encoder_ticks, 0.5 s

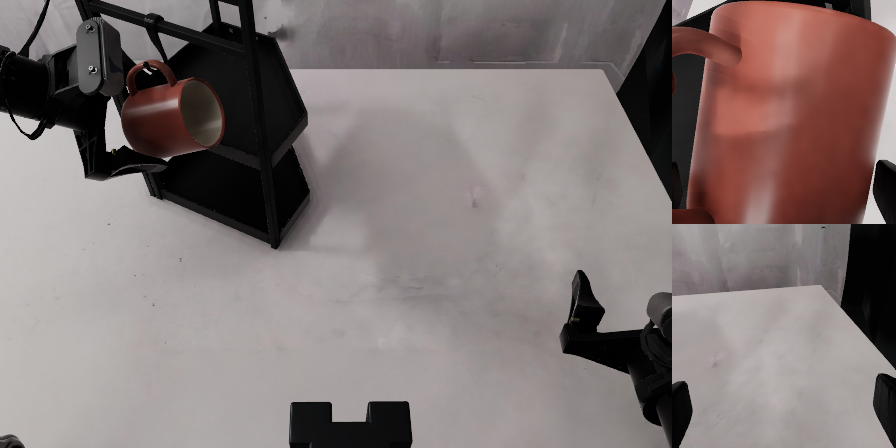R joints -4 0 -2 -5 20 7, 177 -316 178, 97 -13 -21, -13 -99 2, 100. L joints 9 94 -65 -55 57 117, 384 204 212, 40 -61 -68, -91 -18 -38, 100. Camera -102 -19 638, 62 0 -79, 1 -100 0
2007,2042,2023,1990,2270,2132,100,2148,3118,1306,1427,2701,3384,100

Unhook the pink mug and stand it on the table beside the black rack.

2007,2042,2023,1990,2270,2132,100,2142,3110,1300,1436,2699,3372,55
